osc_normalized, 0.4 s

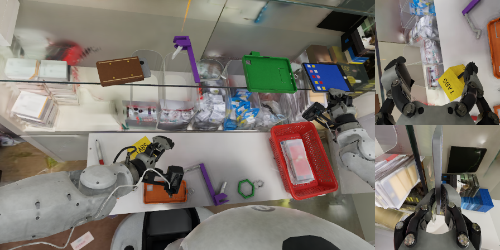R 496 -496 266, 98 -8 -15, 15 1 99, 9. L 297 104 165, 44 -70 -57, -70 13 -70, 99. Camera 139 197 855, 34 -23 -91, -7 -97 22

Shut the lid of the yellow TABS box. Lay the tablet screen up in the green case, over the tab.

[-0.026, 0.230, 0.059, 0.004, 0.008, -0.013, 1.00, 0.241, -0.010, 0.225, -0.119, 0.216, 0.062, -0.67]
